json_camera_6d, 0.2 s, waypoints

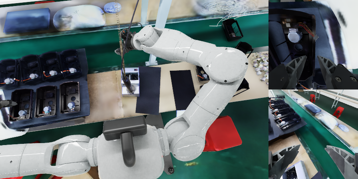R -80 -257 784, -61 -17 77, 49 -85 20, 78. L -723 86 789, -1 10 100, -99 14 -2, 33. Camera 965, 0 -32 -95
{"right": {"position": [-0.080, -0.257, 0.784], "rotation": [-0.623, -0.500, -0.601, 0.488, -0.850, 0.201], "gripper": 0.078}, "left": {"position": [-0.723, 0.086, 0.789], "rotation": [0.141, 0.986, -0.093, -0.990, 0.140, -0.021], "gripper": 0.033}}

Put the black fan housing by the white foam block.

{"right": {"position": [-0.080, -0.257, 0.784], "rotation": [-0.624, -0.500, -0.601, 0.487, -0.850, 0.201], "gripper": 0.078}, "left": {"position": [-0.724, 0.068, 0.732], "rotation": [0.140, 0.986, -0.095, -0.990, 0.139, -0.019], "gripper": 0.073}}
